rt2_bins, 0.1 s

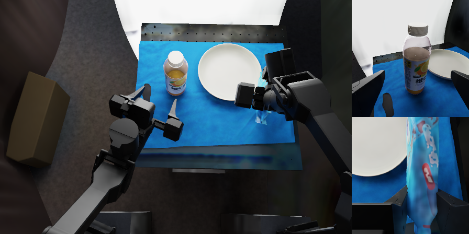R 369 -186 108, 33 -5 -94, -16 -99 -1, 20. L 356 107 160, 89 -37 -26, -38 -93 0, 86. Camera 80 58 844, 31 0 -95, 2 -100 0

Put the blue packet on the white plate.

0 142 138 128 128 128 137 233 128 128 128 128 128 128 0
